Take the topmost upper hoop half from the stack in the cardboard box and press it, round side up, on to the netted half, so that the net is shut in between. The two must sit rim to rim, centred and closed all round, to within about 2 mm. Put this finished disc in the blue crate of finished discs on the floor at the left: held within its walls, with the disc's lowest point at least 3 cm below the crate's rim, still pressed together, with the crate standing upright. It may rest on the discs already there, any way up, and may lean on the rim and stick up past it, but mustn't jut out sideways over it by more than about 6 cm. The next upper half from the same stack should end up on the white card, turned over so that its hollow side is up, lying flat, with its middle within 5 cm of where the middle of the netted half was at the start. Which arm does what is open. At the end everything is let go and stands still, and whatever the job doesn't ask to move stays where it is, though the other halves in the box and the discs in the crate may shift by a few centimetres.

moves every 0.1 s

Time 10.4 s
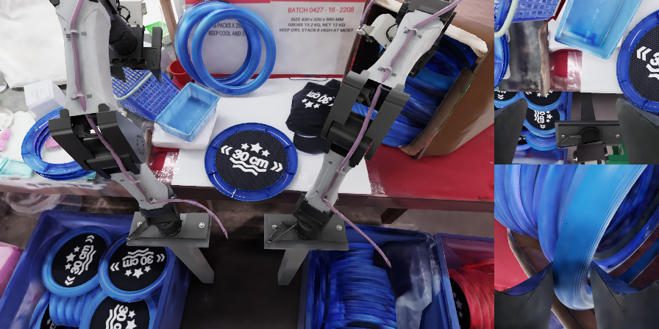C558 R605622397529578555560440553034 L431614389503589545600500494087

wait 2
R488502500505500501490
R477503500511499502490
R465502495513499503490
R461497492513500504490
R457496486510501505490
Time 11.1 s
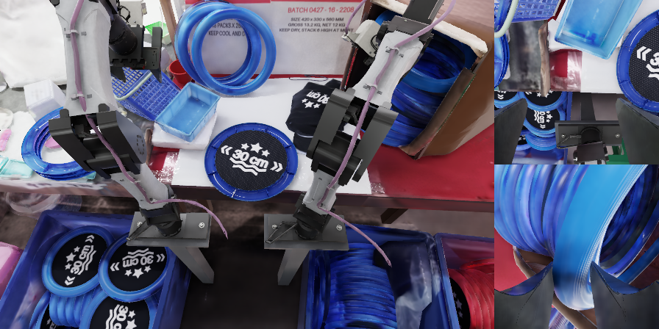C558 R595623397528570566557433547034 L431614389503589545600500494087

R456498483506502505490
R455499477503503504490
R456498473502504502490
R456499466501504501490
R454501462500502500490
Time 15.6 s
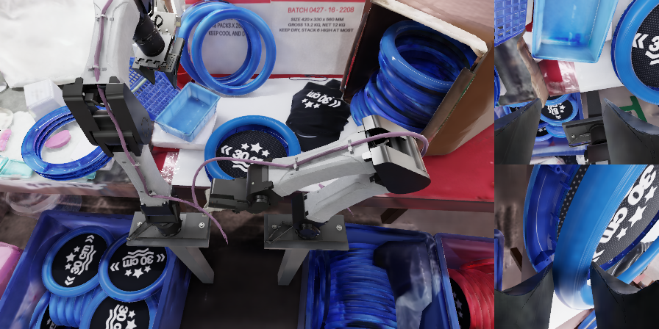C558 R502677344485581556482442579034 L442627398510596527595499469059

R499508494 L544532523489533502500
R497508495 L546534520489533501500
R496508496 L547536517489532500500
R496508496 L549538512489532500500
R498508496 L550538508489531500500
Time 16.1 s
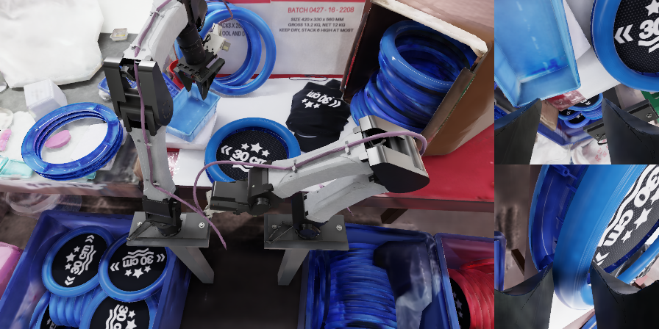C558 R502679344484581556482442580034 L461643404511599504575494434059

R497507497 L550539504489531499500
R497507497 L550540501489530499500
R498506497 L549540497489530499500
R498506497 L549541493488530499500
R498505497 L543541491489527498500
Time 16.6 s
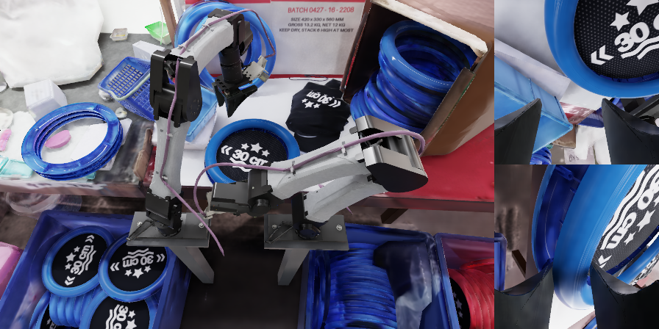C558 R502680344484581556483442579034 L480662402505599484545483412059

R498505497 L538542491490523498500
R498504497 L525540495494515497500
R498504497 L515541498497509496500
R498504497 L506528496497505497500
R498503497 L502516493495503499500
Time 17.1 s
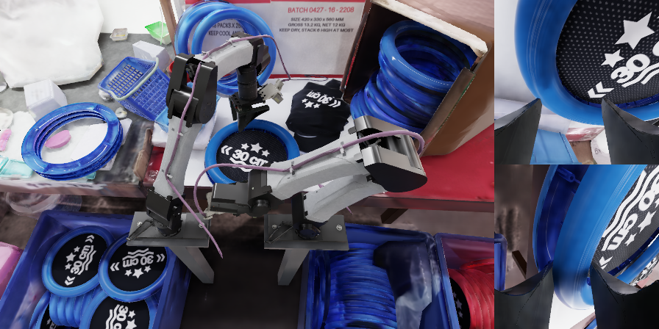C558 R502681344484581556483442579034 L488675400502598478531479407059

R498503497 L503507496497502498500
R498502497 L503506497497502498500
R499502497 L503507497497502498500
R499501498 L503506497497502498500
L502506497497501498500
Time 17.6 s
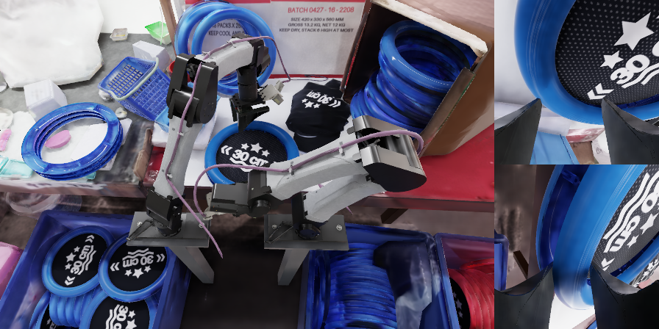C558 R501682343484582555482443580034 L488676400502597477530477407059

L501504497
L501502498
hold
hold
hold
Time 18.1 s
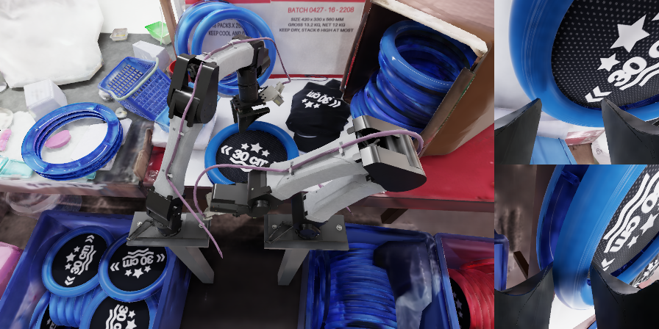C558 R501682343484582555483443580034 L489677399503597475529475408059

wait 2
L501504501
L502507501
L502510501
L500511499
L499509499
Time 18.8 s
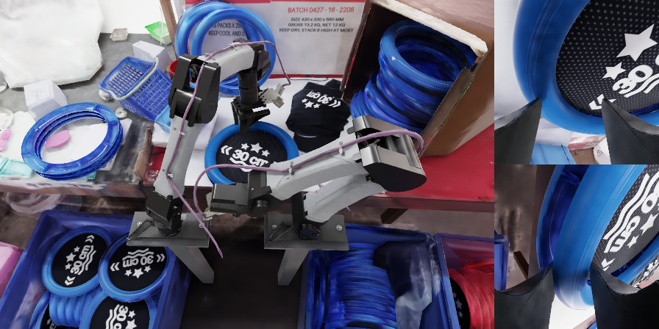C558 R501682343483582555483443580034 L489680400503597476529476407059

L499506499
R500498498500500500514 L499504498
R500496497500500500505 L499504498
R500494495500500500516 L499504498
R501492495500501500509 L499504499
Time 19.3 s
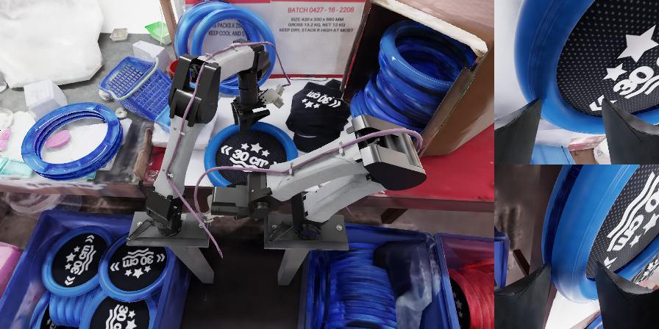C558 R502682342485582554480443580046 L489680400503597476529476407059

R498490493501501502507 L499504499
R495488491501502503500 L499503499
R497490489501502504500 L500503499
R499492488501503504500 L500504498
R499498492502503504500 L500503499
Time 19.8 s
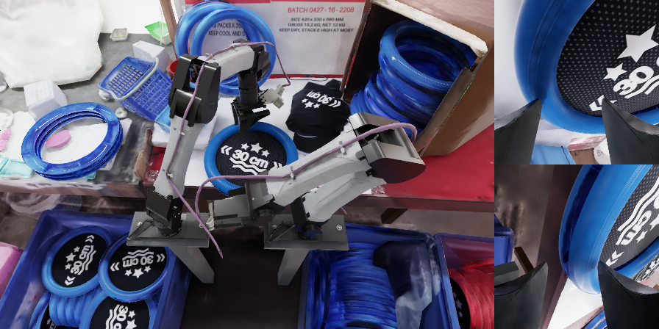C558 R503681337484583553479445580049 L489680400503597476529476407059

R496501497502504504500 L499503499
R497504501502503503500 L499504499
R498505503502502502500 L500505499
R501504504 L499505498
R503505504 L499505498
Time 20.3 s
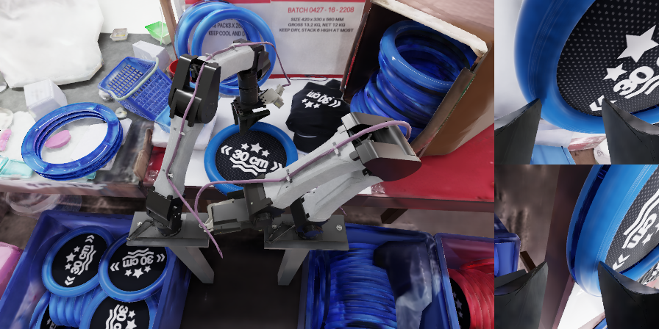C558 R502683335482583553483444581050 L489680400503597476529476407059

R503507504 L499505498
R503506504 L499505498
R504504503503501498500 L499504498
R503504503 L499504498
R502504503 L499504498
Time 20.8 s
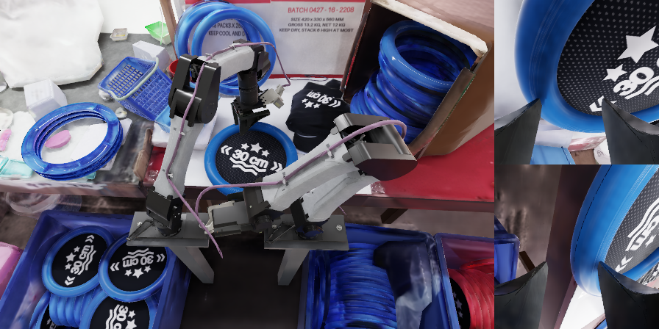C558 R502685336483582555482443580050 L489680400504597476529476407059

R503503503 L499504498
R503503502 L499504498
R503503502 L499504498
R503503502 L499504498
R504503502 L499504498
R504503502 L499504498
R503503502 L499504498
R503503502 L499504498
R504503502 L499504498
R504488502 L499498498
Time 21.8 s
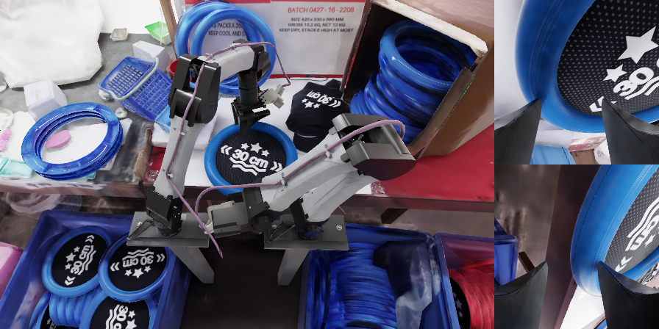C558 R502685336483582555482442580050 L489680400504597476529476407059

R504474503 L499492498
R504463508498508503537 L493501514500500499500
R497459513497515509537 L487511531502500497500
R504460521496525512520 L490517529503500497500
R513463526495530512500 L492520515
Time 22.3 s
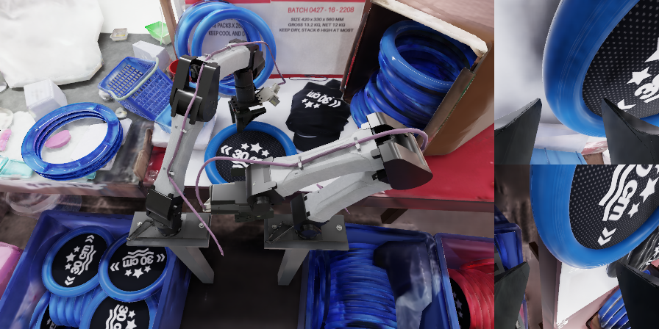C558 R507672341491582556500444583086 L486685406505597476529475408059

R521463527495534513500 L499514504
R525462525496534514500 L501510498
R531462522498533514500 L501506497500500500460
R534461519499533514500 L501501498500500500460
R536460523500526511500 L500501503502501501460
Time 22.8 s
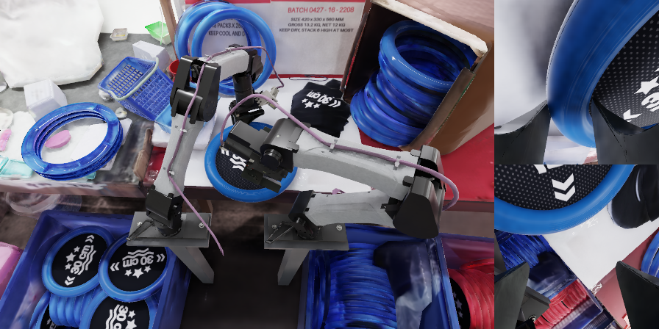C558 R521658350506584554551451570086 L487688404507596473529472408039

R536459529501518508500 L498502505503501502463
R539458531502507502500 L498502505503501502463
R540457531503500498500 L498502505503501502463
R542456528505495495500 L498502505503501502490
R545455525506493493500 L498502505503501502490
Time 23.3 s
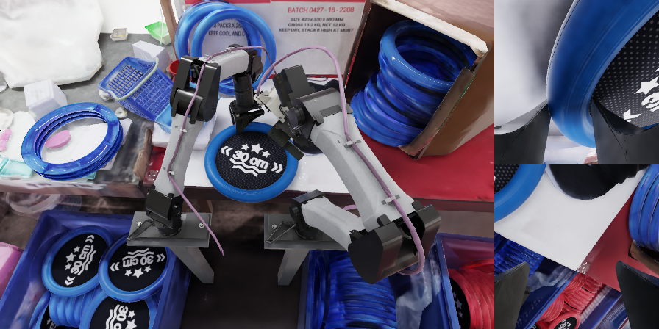C558 R540643361517581556568450553086 L487688404507596473529472408039

R545457528505492492500 L498502504503501502490
R543459534503492492500 L498502504503501502490
R541465540499492493500 L498502504503501501490
R542472543497492494500 L498502504503501501490
R546476541497493495500 L498498504503501502490
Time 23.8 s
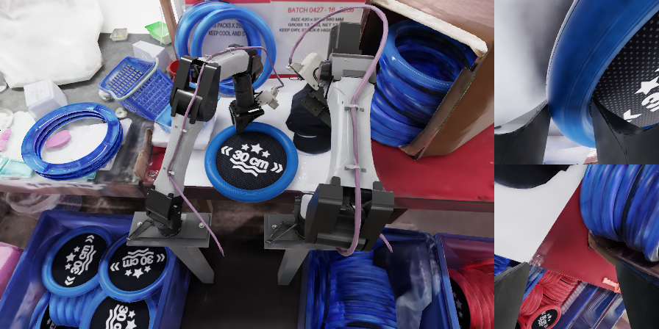C558 R561630374524580555565444552086 L487688404507596474529473408039

R550478538499494495500 L498494504503501502490
R554478533500494495500 L498485505503501502490
R558481530501495495500 L499476505503501501490
R561485526501495496500 L499467507503501501490
R562487523501495496500 L501462506503500500490
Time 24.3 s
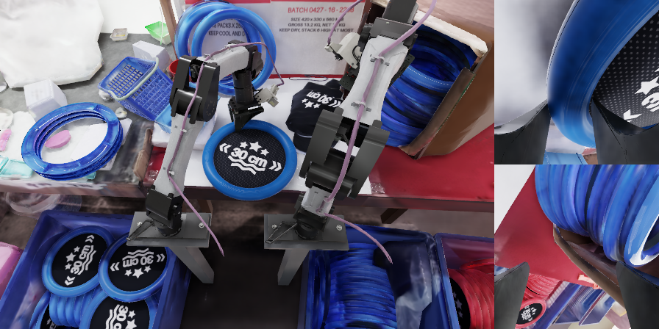C558 R587626385529581552564444553086 L486683405505596474529473408039

R541489515501495497500 L503471506504500499490
R519490509502494497500 L502481505504500499490
R504489505502495498500 L501485503
R503489504503496499500 L502485503
R504489503503498499500 L502485503
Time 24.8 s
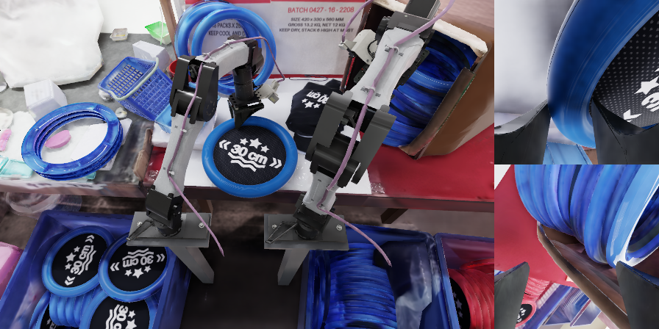C558 R594625388528580552561443555086 L486681406505597475529474408039

R503491502502498499500 L502485502
R503494501 L502486502
R502497500 L502488502
L502489502
L502491501
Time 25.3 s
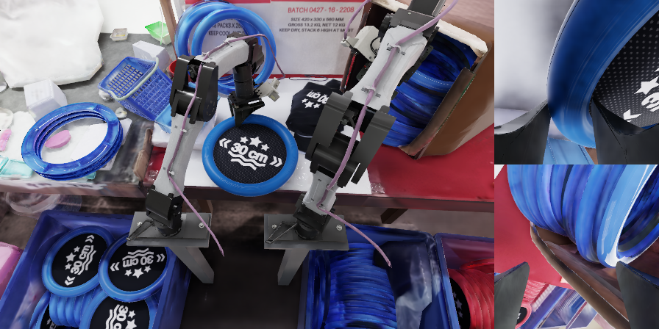C558 R594623388528579555559441555086 L486679406505597476529475407039

L501493500
L500495500
L500498500
hold
hold
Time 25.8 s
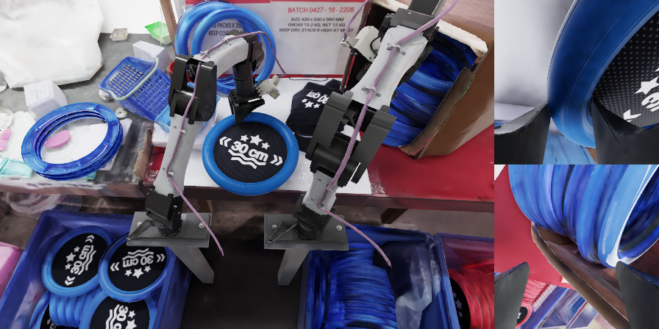C558 R594623388528579554559441555086 L486677406506597477528477407039

hold
R505502502 L487476502504490499490
R509505505 L474451504510480497490
R512506507499500501500 L463430502514471495490
R513506509 L455423500516465494490
R513504510500499501500 L454430492514463494490
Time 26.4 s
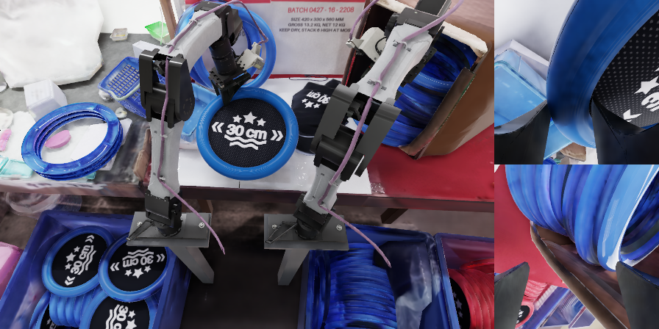C558 R598626390527581552561444556086 L476652408517599500551491415039

R512504510 L456440485511463494490
R513503510500498501500 L455448479510463493490
R513504510 L454451477509462492490
R513504510 L441471482505461493490
R511506509499498501500 L430490491500460494490
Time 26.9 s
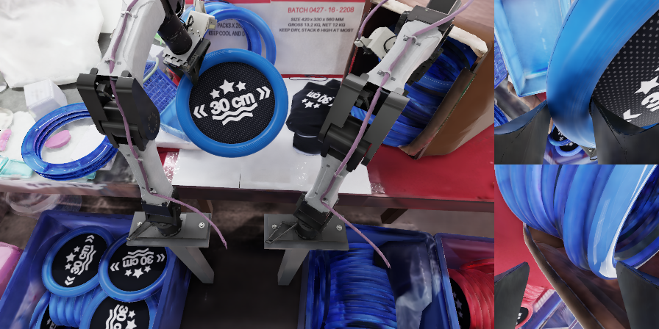C558 R604628393525582551562445557086 L454627401520594528585497448039

R512505510 L422508497496460495490
R513505510 L421515499494461494490
R512506508499499501500 L422514493496462494490
R512506509 L423511489497462493490
R508506507 L425511481498463493490
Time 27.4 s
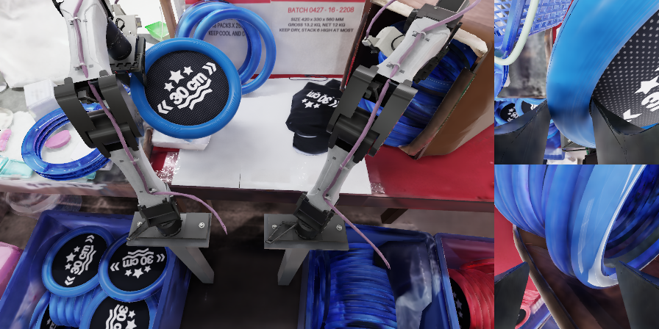C558 R610630396525583550562447558086 L418628398507594533600493501039

R503506505 L427510476499463493490
R501505504 L430510470500464492490
R501506505 L433510465501464492490
R501508505 L437511459501464492490
R500511504 L440511455502464492490
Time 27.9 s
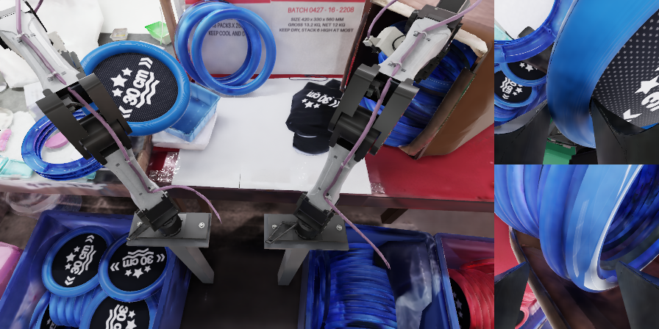C558 R611631397525582551561445557086 L387628382493594533585489551039

R499514504 L445511449503464492490
R498516503 L448511446504464492490
R497518503498499502500 L454511441504464493490
R497519503498499502500 L459510438505464493490
R497517503498499502500 L465510434505464493490
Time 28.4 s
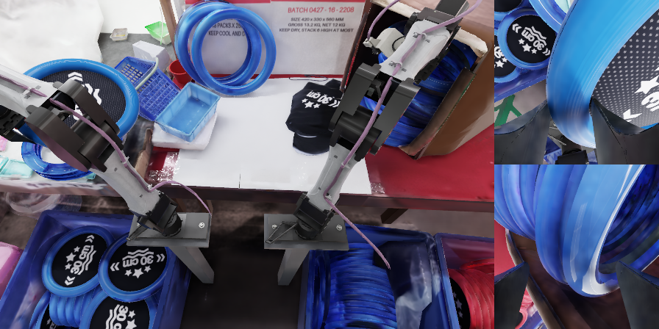C558 R612632398526582552561445557086 L366628355480594528547484587039

R496515502498499502500 L469510431506463494490
R496513501498499502500 L476511428506463495490
R496512501 L482511427507464495490
R496512501 L489510425508464495490
R496512501 L494509425508464497490
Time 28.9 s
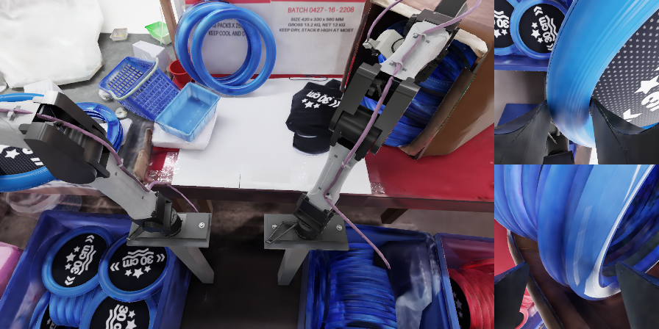C558 R612634398525582551562446557086 L357629321470594519497479598039

R497510501 L491518431508467496490
R498505501 L487526437508470495490
R499502501 L476550454509477493490
L466571466510482490490
L468586477512486487490
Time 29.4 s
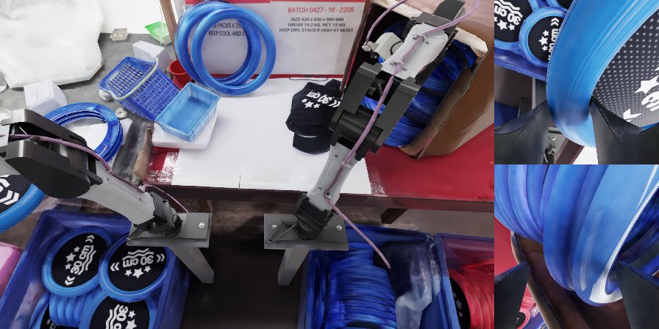C558 R612636398524583550562447558086 L348640298467594512463476590039

L473592480512486486490
L481594481511486487490
L486594482511486488490
L495596485511486488490
L500598488511486488490
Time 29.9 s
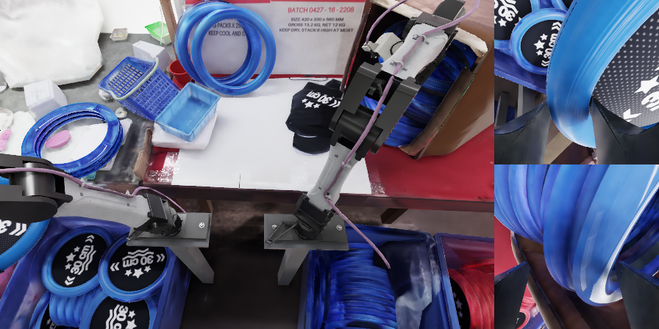C558 R612636398524583550562447558086 L339674289476596514446475580039

L509599493511486487490
L514599496510486487490
L512599501508486487490
L508598505506486487490
L503598512502487487490
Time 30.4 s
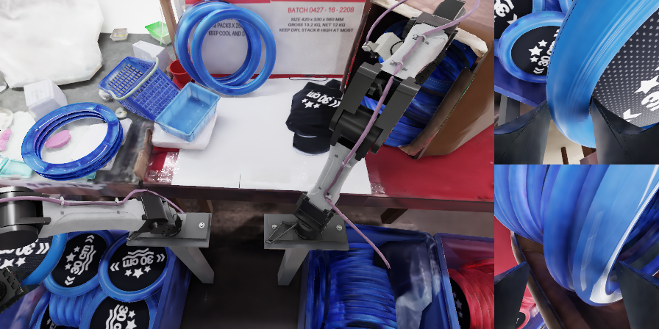C558 R612636398524583550562447558086 L338709287484597516432477569039

L500598516499487487490
L498596522496488489490
L496593522494488491490
L501586520494489492490
L505582519495490493490
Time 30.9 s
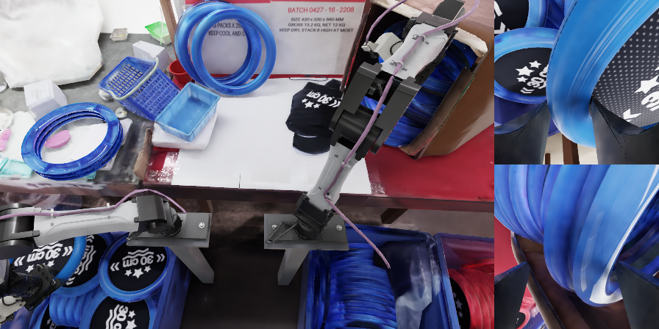C558 R612636398524583550562447558086 L336743295492599509423488562039

L509576518497493495490
L510572519498495496490
L511569520499497497490
L511568520500497497490
L512550514500498497490
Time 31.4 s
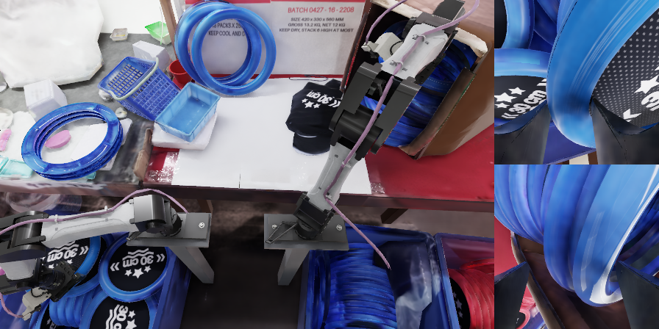C558 R612636398524583550562447558086 L336767303493600506420491560039

L513533508500498497490
L510519502
L506514499
L508515500
L510515501
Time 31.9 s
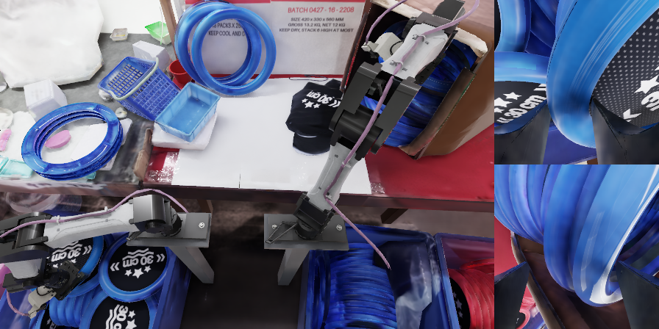C558 R612636398524583550562447558086 L336770304493600506420491559039

L511514501
L510511501
L506506500
hold
L498499499
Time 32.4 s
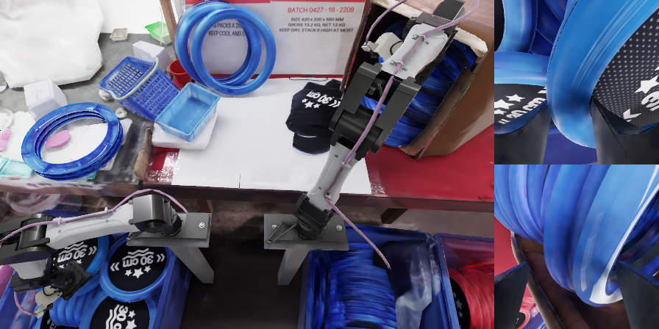C558 R612636398524583550562447558086 L339773304495600506419493558039

hold
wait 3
R497502499 L498501499
R495504498 L498504499
R492503494 L498506499
R491498491 L502509500
